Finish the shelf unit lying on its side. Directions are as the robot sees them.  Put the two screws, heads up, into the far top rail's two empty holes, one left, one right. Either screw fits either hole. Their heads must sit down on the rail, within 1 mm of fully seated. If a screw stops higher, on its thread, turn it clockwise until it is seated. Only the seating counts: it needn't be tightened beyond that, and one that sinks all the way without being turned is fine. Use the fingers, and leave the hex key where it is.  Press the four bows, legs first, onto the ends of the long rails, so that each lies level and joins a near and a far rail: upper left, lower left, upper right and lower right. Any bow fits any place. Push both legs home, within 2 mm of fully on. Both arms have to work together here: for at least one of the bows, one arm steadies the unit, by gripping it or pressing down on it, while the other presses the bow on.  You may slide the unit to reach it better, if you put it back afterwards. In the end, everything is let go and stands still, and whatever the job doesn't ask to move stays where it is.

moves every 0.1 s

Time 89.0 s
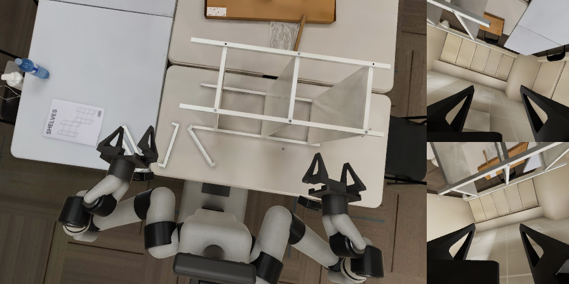C585 R571659254515535592408470526089e597710170 L447659274515537592405532503089e396709201

R504512500497500503460
R508523501494501506460
R511533502492501509460
R512538502491502509475e488511477
R512539501490502510491e488508474
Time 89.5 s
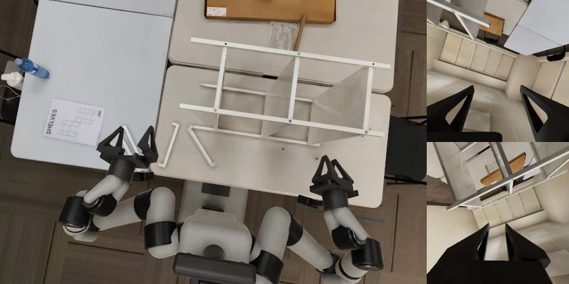C585 R574670254511545589412464529032e594715166 L447659274515537592405532503089e396709201

R513538502490502510500
R512538504491502509500
R512537503492503509500
R507523501495502505500
R507523502495502505500e494501488
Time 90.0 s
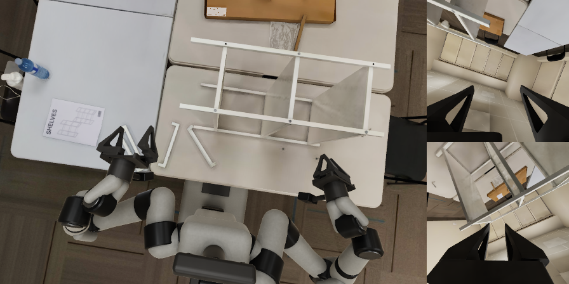C585 R579686255507558581419456538030e590718159 L447659274515537592405532503089e396709201

R509531504494502506500e494502488
R511539505492503507500
R506523503495502505500
R506523503496502505500
R508530505495502506500
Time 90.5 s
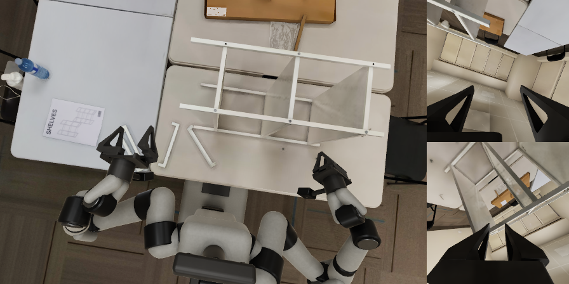C585 R583701258503566575424453545030e587720155 L447659274515537592405532503089e396709201

R510539505492503507500
R506522502495503504500
R505522503496503503500e497508501
R507529505495503504500e496510502
R509537506494504505500
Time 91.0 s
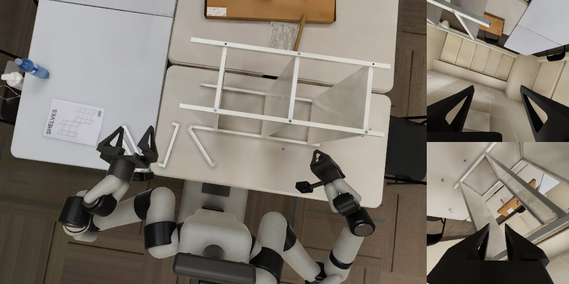C585 R586717260500574567431452553030e586723154 L447659274515537592405532503089e396709201

R507519504497503502500
R504521504497502503500
R505529506495503503500
R507539506493504504500e497510504
R504522503496502502500e496511505
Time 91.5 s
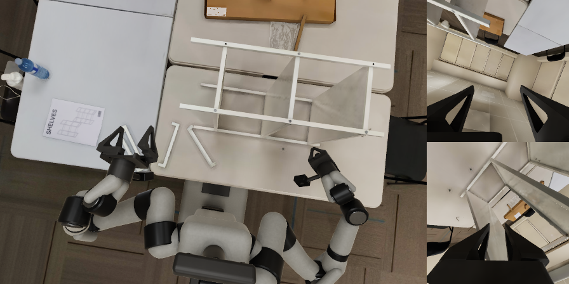C585 R589731262499580560436453561030e585725154 L447659274515537592405532503089e396709201

R504519504498503501500
R506525507497503501500
R504536507495503503500
R504521504497502502500
R503523503496502501500e497508505
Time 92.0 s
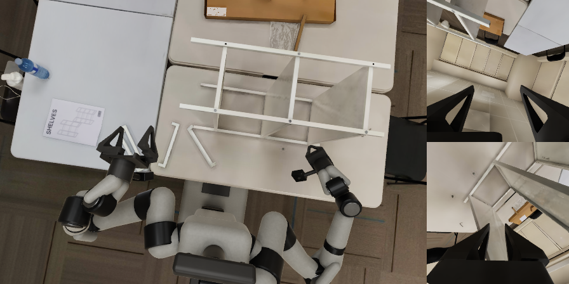C585 R590743265499583556440454566030e585727155 L447659274515537592405532503089e396709201

R504531505496503500500e497510506
R504536506495504500500
R504518505498503500500
R501521504497502500500
R502528506496503499500e499507506
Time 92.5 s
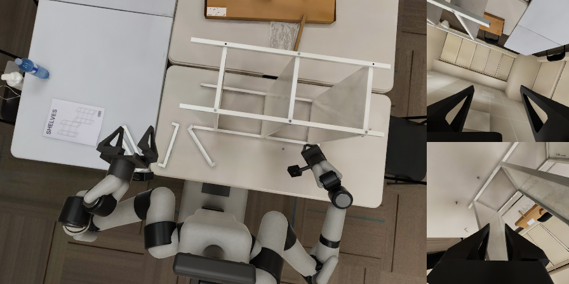C585 R590758267501587550443459571030e584730157 L447659274515537592405532503089e396709201

R501537505495503499500e498508507
R504518504498502499500
R503520504498502498500
R500529505497502497500
R498537503495502497500
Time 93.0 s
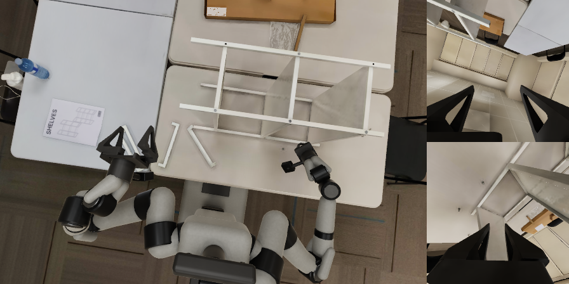C585 R590773269505590544445466576030e584732159 L447659274515537592405532503089e396709201

R501520502497502498500e498505506
R500520503497501497500e497507506
R501527504497502495500
R496537501495502496500
R501520501497501497500
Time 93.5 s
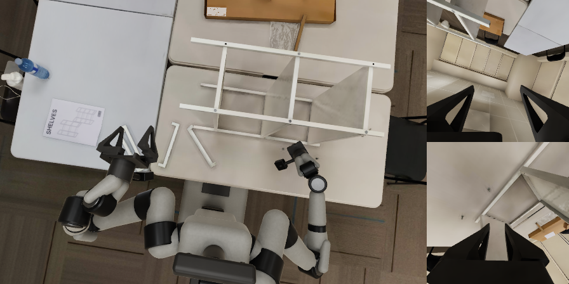C585 R588788269510592537445474580030e584734162 L447659274515537592405532503089e396709201

R499519502497500496500
R499525503497500493500
R494536498495500493500
R499521499497501495500
R499517501498500495500
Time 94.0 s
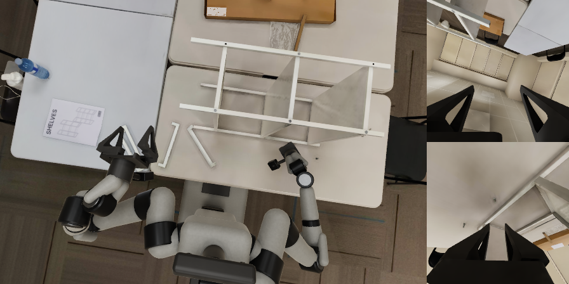C585 R586800268519593531443485581030e584735165 L447659274515537592405532503089e396709201

R499518502498500493500
R494525497496500494500
R497520497497501495500
R500513500498500495500
R501509501498500495500
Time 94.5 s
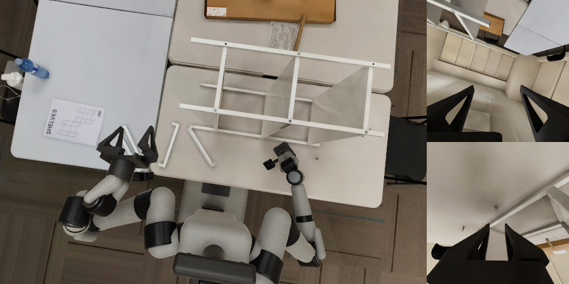C585 R583809268527592527441494580030e583737168 L447659274515537592405532503089e396709201

R499509499498500496500
R499508499
R501507499499501498500
R501506500499501498500
R499506500499500498500
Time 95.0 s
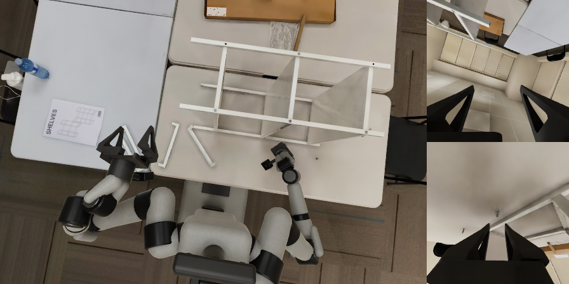C585 R582813267530592525441498580030e581739169 L447659274515537592405532503089e396709201

R500506499499500497500
R501505499
R501503499
R502500501
hold
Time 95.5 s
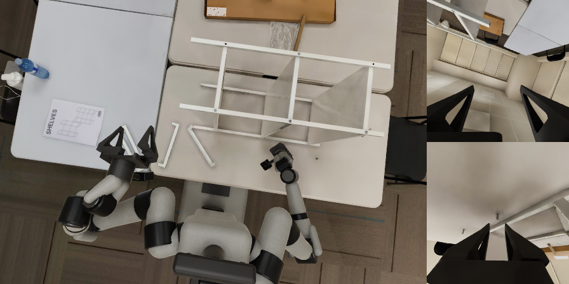C585 R582815267532592524440499580030e581739170 L447659274515537592405532503089e396709201

hold
hold
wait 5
R502508502
R504515503
R503515504
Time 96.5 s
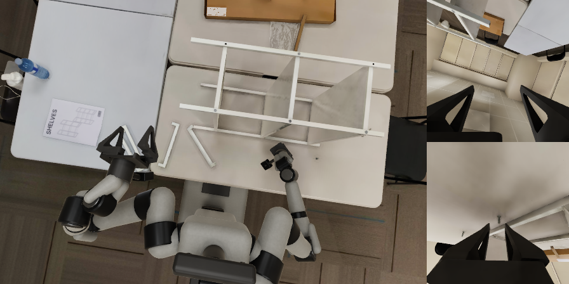C585 R584819267533592523441501581030e580740172 L447659274515537592405532503089e396709201

R501508505
R501506505
R502506504
R502506503
R501505504
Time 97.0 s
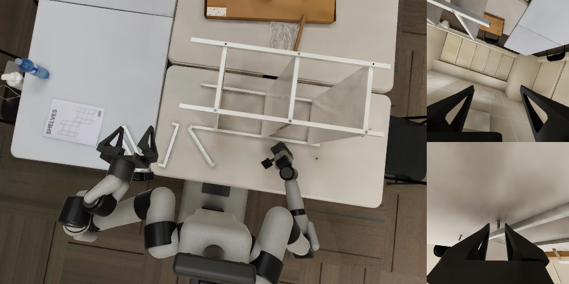C585 R585822268533592523441501581030e579741174 L447659274515537592405532503089e396709201

R500504503
R500505503
R500506503
R501504502
R500501502501499501495
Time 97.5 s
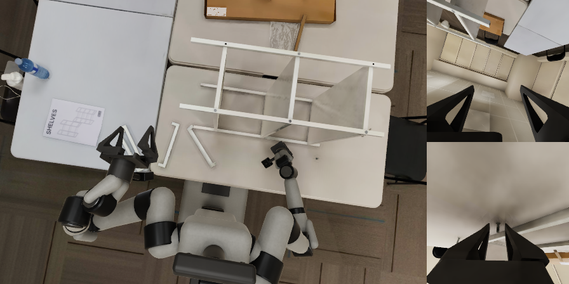C585 R586825269533591523441500581029e578742175 L447659274515537592405532503089e396709201

R499499502501499500495
R500499501500499500490
R499500500500499500490
R499500501500500501490
R499500500500500501492
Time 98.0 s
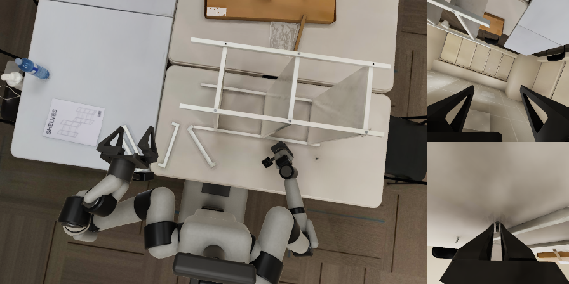C585 R586825269533591524441500581010e578742175 L447659274515537592405532503089e396709201

R499500500500500500494
R499500500500499500495
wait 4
R499500500500500500505
hold
hold
hold
R497495498496500507500
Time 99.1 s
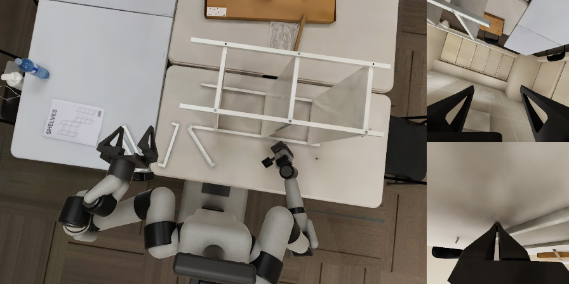C585 R585825269531592523441500581004e579742176 L447659274515537592405532503089e396709201

R496490496492500513500
R497488493490500514500
R500488492490500512500
R496492487490500512500
R494494483490500512500
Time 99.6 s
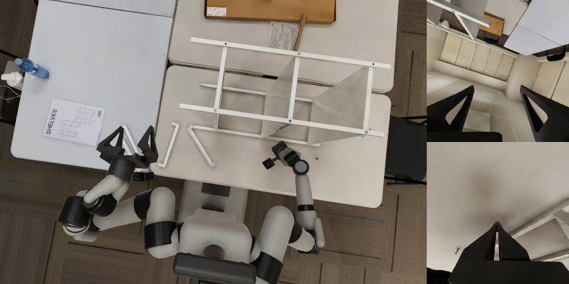C585 R579820264506600506441498580004e583738179 L447659274515537592405532503089e396709201

R493495481490500513500
R492496481489500513500
R493497481489501512500
R491497481490500513500
R490500480490500513500
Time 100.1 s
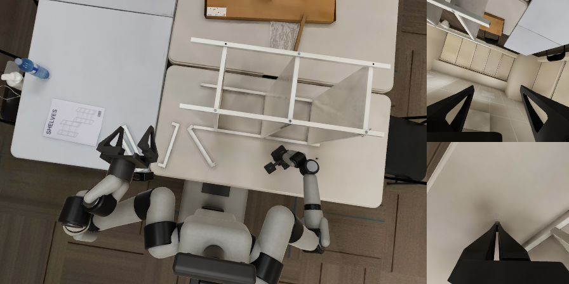C585 R573819254481597488441498581004e586735181 L447659274515537592405532503089e396709201

R490502480490500513500
R490503483490500513500
R492503486490500513500
R495504491490500513500
R494505495491500514500e499495536
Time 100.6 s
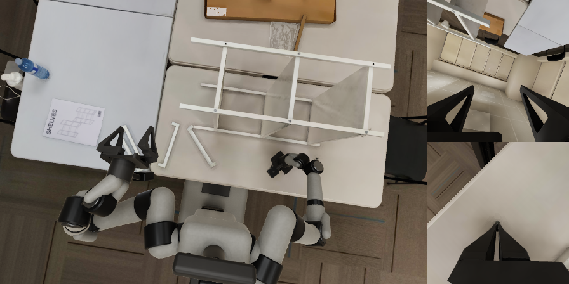C585 R568823244459585468440501580004e587734188 L447659274515537592405532503089e396709201

R497505501493500511500e497494538
R502503507496501508500
R501499511499501504527
R498499507500501502527
R499499504501501501517
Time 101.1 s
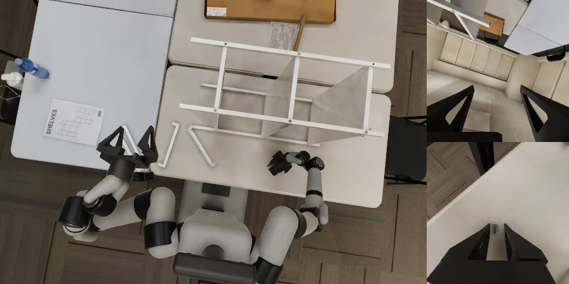C585 R567824244450579463441500580029e584734200 L447659274515537592405532503089e396709201

R502499502
R503499502
R503499502
R502498502
R502497503505500493500
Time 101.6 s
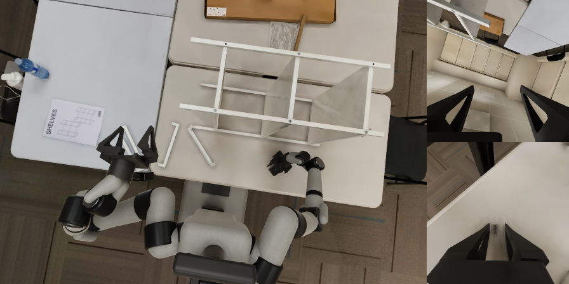C585 R567824245451580465441499581030e585733198 L447659274515537592405532503089e396709201

R501497502509500487500
R503498496510500485500e520486461
R506503487508501485500e517486465
R505501490509500485500
R502499494510500485500
